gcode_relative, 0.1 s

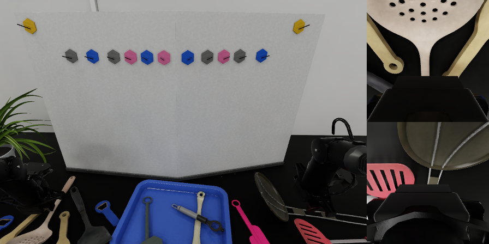R 394 -406 85, 15 -11 -98, 99 -4 15, 49. L 441 407 45, 32 4 -95, -5 100 2, 31. Camera 1 -12 549, 90 -4 -43, -5 -100 0

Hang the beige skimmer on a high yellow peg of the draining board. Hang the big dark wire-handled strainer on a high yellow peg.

T1 G91 G1 X3.7 Y-3.9 Z-6.9 A0.4 B1.3 C-1.9 S49.3
T2 G91 G1 X0.0 Y0.0 Z0.0 A0.0 B-0.1 C0.0 S31.3
